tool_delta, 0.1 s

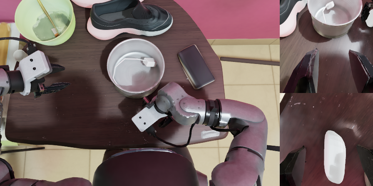R 40 712 68, -22 96 -18, -62 0 79, 69. L -194 549 151, 68 67 29, 40 -2 -92, 39. Camera 743, 0 98 19, 100 0 0

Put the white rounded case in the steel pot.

R500501500500500501460 L500500500500500500499
